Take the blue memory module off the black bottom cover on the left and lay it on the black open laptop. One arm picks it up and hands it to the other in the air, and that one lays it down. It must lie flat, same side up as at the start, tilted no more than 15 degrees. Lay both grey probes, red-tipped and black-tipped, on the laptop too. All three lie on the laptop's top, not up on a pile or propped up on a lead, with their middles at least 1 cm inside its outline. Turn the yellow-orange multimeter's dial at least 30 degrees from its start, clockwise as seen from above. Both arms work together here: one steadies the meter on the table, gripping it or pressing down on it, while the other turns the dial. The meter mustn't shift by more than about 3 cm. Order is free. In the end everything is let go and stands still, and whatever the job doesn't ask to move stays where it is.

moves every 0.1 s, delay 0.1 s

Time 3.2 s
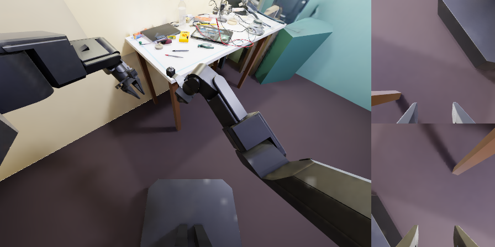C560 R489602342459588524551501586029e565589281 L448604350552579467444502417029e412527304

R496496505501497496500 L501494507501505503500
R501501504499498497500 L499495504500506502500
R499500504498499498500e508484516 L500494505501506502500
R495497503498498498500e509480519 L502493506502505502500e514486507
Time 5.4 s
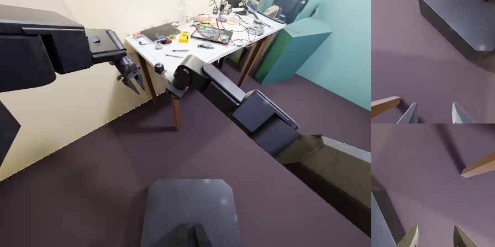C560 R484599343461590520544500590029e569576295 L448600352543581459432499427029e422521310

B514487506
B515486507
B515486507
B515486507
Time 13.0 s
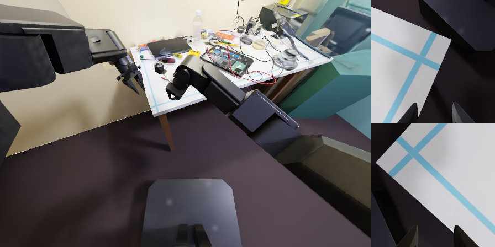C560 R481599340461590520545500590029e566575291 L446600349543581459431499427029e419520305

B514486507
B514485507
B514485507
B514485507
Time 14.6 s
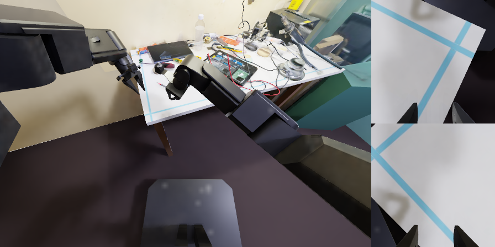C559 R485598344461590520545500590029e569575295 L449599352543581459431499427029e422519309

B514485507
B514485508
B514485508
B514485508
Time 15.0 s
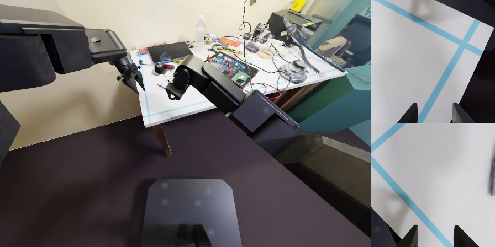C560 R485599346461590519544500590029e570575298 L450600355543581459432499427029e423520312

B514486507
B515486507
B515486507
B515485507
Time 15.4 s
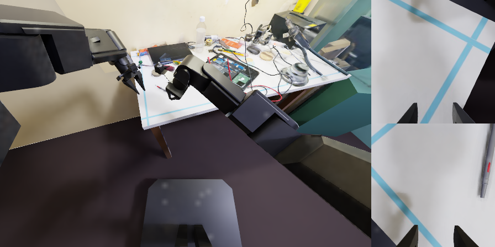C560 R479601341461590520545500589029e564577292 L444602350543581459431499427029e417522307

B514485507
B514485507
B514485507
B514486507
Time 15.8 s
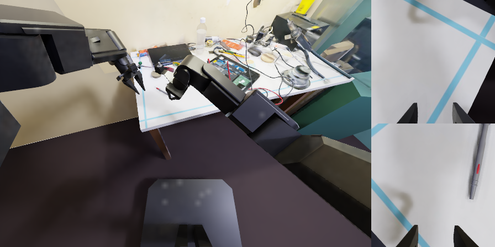C560 R484601342461590519544500590029e569577294 L448602351543581459432499427029e422522307

B514486507
B514486508
B514485508
B514485507
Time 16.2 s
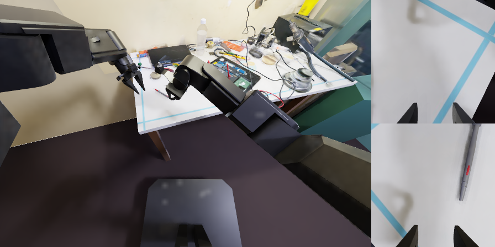C560 R484600345461590519544500590029e569576296 L448601353543581459432499427029e422521310

B515485507
B515485507
B515485507
B514485507
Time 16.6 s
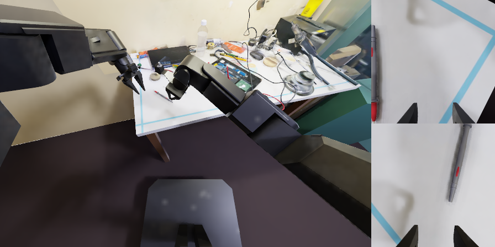C560 R480600343461590519544500590029e564577295 L444601352543581459432499427029e418521309

B514486507
B514486507
B514486507
B514486508
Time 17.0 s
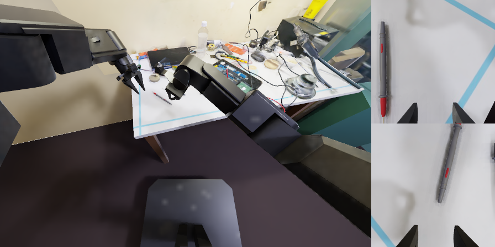C559 R484598343461590519544500590029e569575295 L448599352543581459432499427029e422520309

B514485508
B514485507
B514485507
B514485507
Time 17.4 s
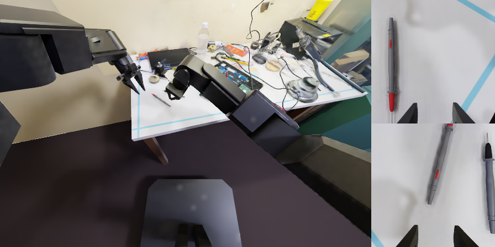C559 R482597344461590519544500590029e567574295 L446599352543581459432499427029e420519309

B515485507
B515485507
B515486507
B514486507
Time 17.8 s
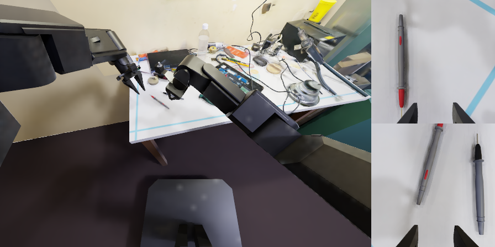C560 R484599342461590519543500590029e569575294 L448600350543581460432499426029e422520307

B514486508
B514485508
B514485507
B514485507
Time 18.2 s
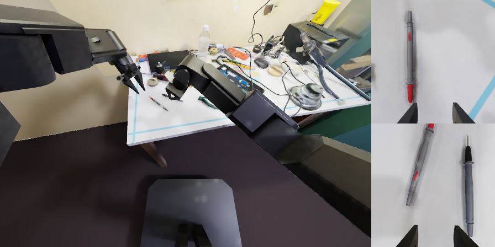C560 R482600342461590519543500590029e568576294 L447601350543581460432499426029e421521307

B514485507
B514485507
B514486507
B511489505
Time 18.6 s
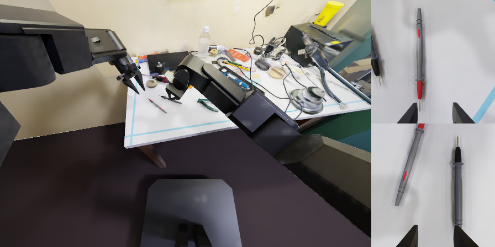C560 R485597343461590519544500590029e570573294 L449598352543581459432499427029e423518308

B507492503
B503495502
hold
hold
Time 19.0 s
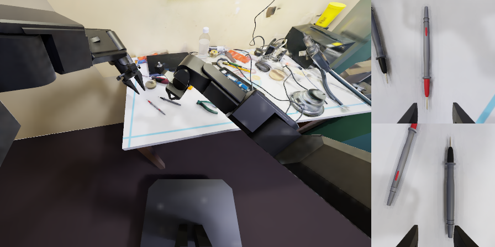C560 R489598343461590520544500590029e574574294 L454599351543581459432499427029e427519308

hold
hold
R497511507501504500500 L509507494
R494522514502508499500 L518513489
R493533514500509497500 L527516482499502498500
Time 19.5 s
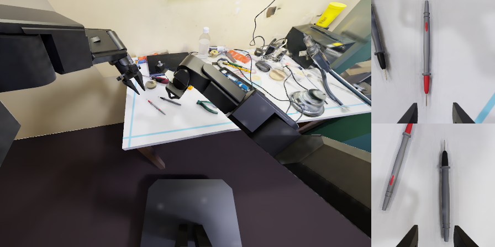C560 R489599346461589524548498588029e573574294 L455600352541582461432499426029e427519308

R488533510500507498500e486499503 L527520478498502498500
R492525503499504498500e492497504 L519515482497502498500
R499521500499501497500 L514513486498501498500e502506500
R498514503 L513514489
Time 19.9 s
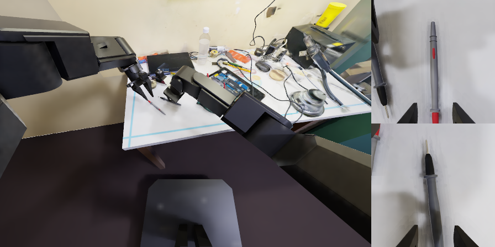C560 R487609349465590528555496583029e570574295 L463605347543581461432500427029e426522308

R498514502 L508514488498502501500
R498515499 L507514490
R497515497 L506516491
R497515496e498499501 L506515492
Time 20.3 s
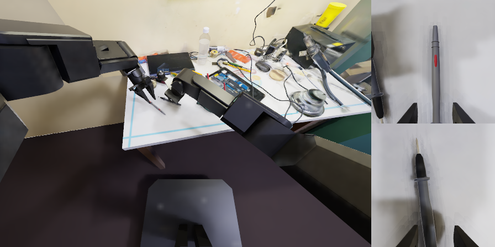C560 R487612352465589529556495583029e570574295 L465609344542582460432499427029e427524308

R497512496e498498502 L505510495
R499509496 L504509497
R501504501 L503510498
R501503501 L503512497
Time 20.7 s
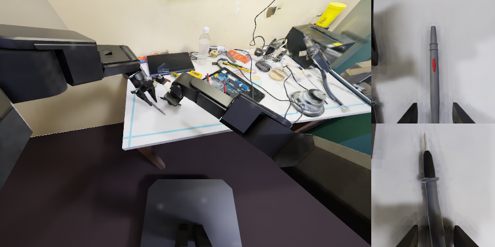C560 R486615350465589528555495583029e569574295 L466611344542581460431500427029e428526308

R501503500 L502513497
R501503500 L501510497
R501503500 L501507497
R501503500 L501504498
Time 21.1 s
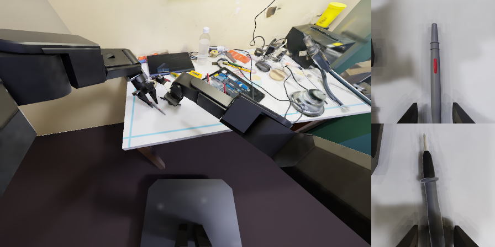C560 R486615350465589528555495583029e569574295 L466614343542581460431499427029e428528308

R501503500 L501504498
R501503500 L501504498
R501503500 L501504498
R501503500 L501503499
R501503499
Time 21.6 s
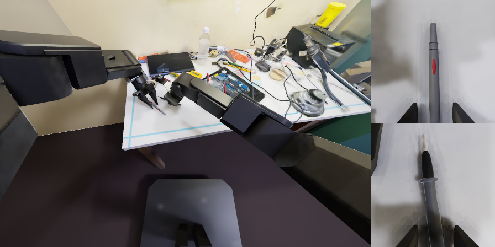C560 R486615350465589528555495583029e569574295 L466614343542581459432499427029e429528308

R501503499
R501503500
R500501499499500500471 L500501500500500500471
R500500499499500500471 L500502500500500500471
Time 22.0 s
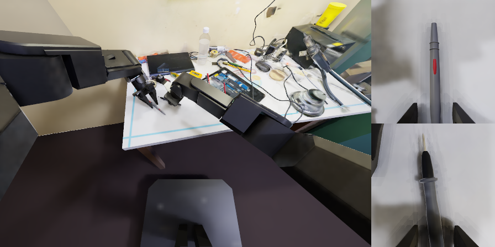C560 R486615350465590528555496583015e569574295 L467614343543581459432500427015e429528308

R500499500500500501485 L499502500500500501485
R500499500500500501490 L499502500500500501492
R500493500500500500490 L499496500500500500493
R500487499500500500490 L499490500500500500492
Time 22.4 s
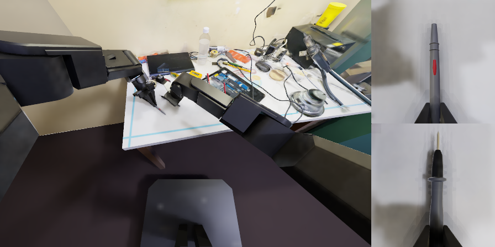C560 R486615350466590528556496583010e570573295 L467614343543581459432499427009e428527308

R507469492 L496467501
R513453483502499503490 L495447501
R517453480504500504490 L496443507503499499492
R521467477503501504490e533498495 L501456506502497499493
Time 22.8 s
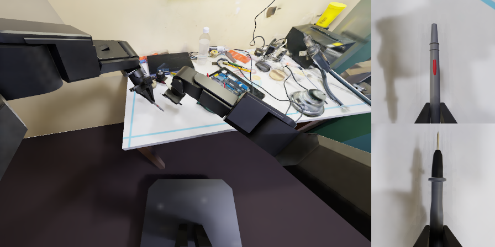C560 R490606346468591527557496582010e573573295 L466603343542581459432498426009e426522308

R518476473501500503490e531497495 L507469500500498498492
R521482470502499500490 L507480499500494499492
R518481469502500503490 L506484502502489499492
R518485467501500503490e529497492 L506487503502488498492
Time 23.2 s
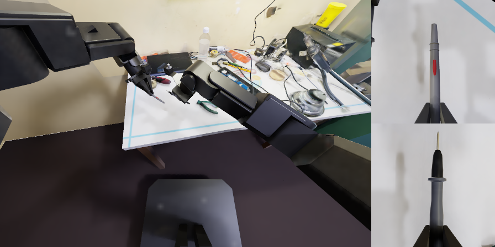C560 R499597336467590528560497580010e586572293 L468593345545582465441498419009e422518306

R521486468500501502490e532491495 L507492500500488497492
R525483469 L509495499499488497492e487511492
R519478471502499502490 L509493502500488497492e488506493
R519481470502500503490 L500494506502487501492
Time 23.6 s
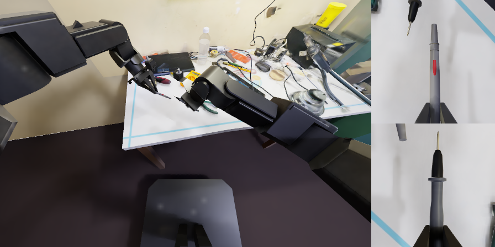C560 R507594327469591528563498577010e595570290 L473592344552581471454498411009e417522303

R522485469501500502490e531484494 L502492506501485498492
R525488469501501502490e534479496 L499499503500487500492e490491494
R528486471503498499490 L500498503500487502492e493481497
R525483471502498501490 L500495500500489504492
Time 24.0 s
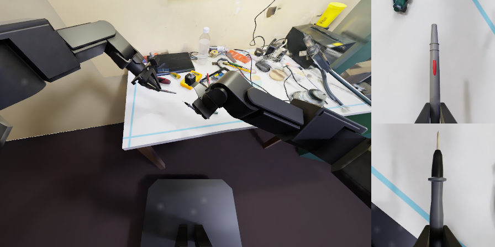C560 R518590316469591528566499575010e607565286 L477591346557580484476498403009e413523301

R524486471 L503490500502491501492
R526487472501500502490e532479489 L506492498501491501492
R527490469e533475488 L507493497500489500492
R528488470502498499490 L508492497501490500492
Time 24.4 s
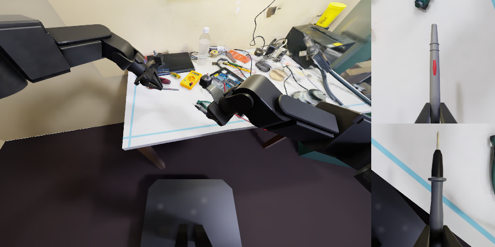C560 R529587306469591528567500574010e617560281 L480590348559581496495499400009e410519299

R525486471 L507491496501491500492
R524487469501499502490e529477482 L509490496500490500492
R526489469e530473481 L509489496500490499492
R527489468 L510490495501491499492
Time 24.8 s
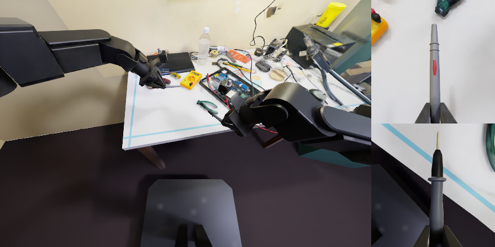C560 R539584297469591528569501572010e628552275 L483588349558581507513499401009e407519297

R523486471501499501490 L509491496501491499492
R522489472 L509491494500493499492
R515492477e518481482 L507493494500495499492
R507495485e509485493 L509492496500491499492
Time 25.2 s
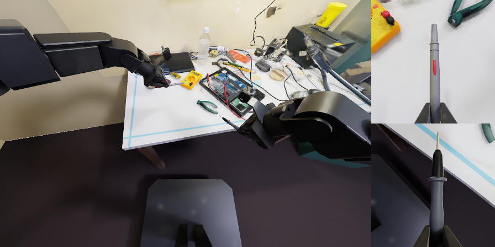C560 R548581290469590530570501571010e637545268 L486587350556581515526500403009e406519296

R501495491 L512491498500485499492
R498494494 L511492493500493499492
R498495494 L512494489499495498492e496507497
R498495494 L509494497500489499492e498508498
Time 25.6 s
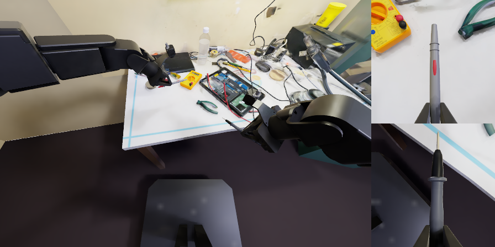C560 R548580289469590529569501572010e638542267 L488585352551582526544501410009e405519295

R499497496e501491504 L513493493500491498492
R500498498e501490504 L511493492500497498492
R502499499 L510493494500497498492
L508495497499493499492
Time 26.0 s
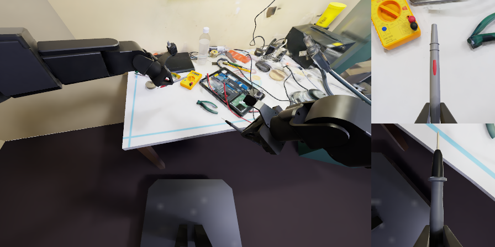C560 R548579288468590530569500573010e638540267 L490584352548581533556502417009e405522295

L513494494499494499492
L515493494500494498492
L512494493500498498492
L508496493
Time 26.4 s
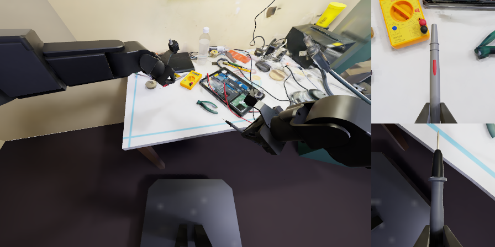C560 R548579288468590529569501573010e638540267 L493584352544581538564501423009e407522296

Re500494504 L504497496
Re500495504 L503497496
R501499501 L504497496
L504497496
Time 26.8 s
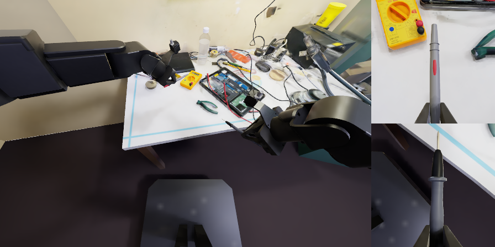C560 R548580288468590529569501573010e639539268 L493584351545581538564501423009e407523296

L503497497
L501497499
L501498500
hold
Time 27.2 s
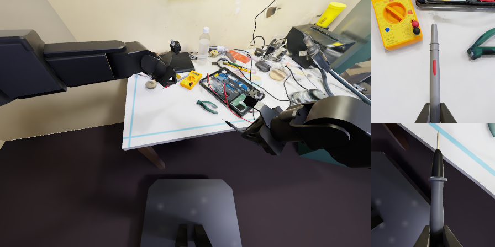C560 R548580288468590529569501573010e639539268 L494583351545581537563500422009e407523297

hold
B505497495
B509495490
B513493486
B516491484
B518491483
B518491483
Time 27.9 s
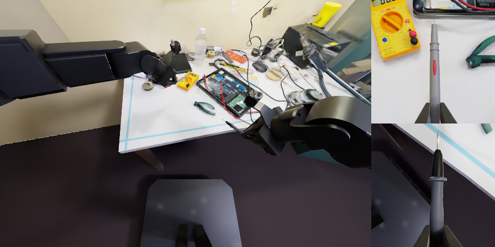C559 R543582285468590529569501572010e633541265 L490585349546581536562500422009e402525296

B518491484
B518491484
B518491484
B518491484
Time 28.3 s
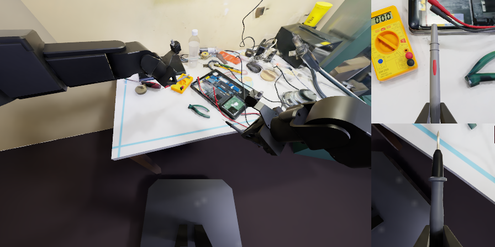C560 R544579284468590529570501572010e634538263 L491583348546581536562500421009e403522295

B517491483
B517491483
B517491483
B517491484
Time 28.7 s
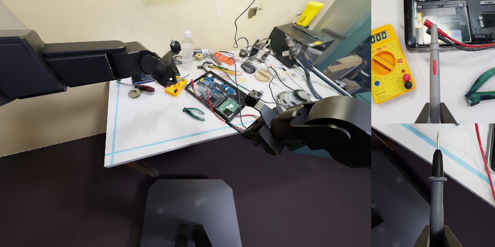C560 R544581290468590529569501573010e635540270 L490585353545581537563500422009e403524299

B517491484
B517491484
B517490483
B517490483
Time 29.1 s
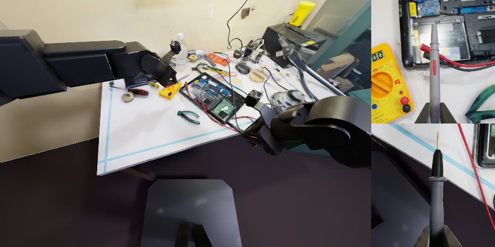C560 R544584288468590529569501573010e635543268 L490587351545581537563500422009e403527297

B517490483
B517490484
B518491489
B518493493
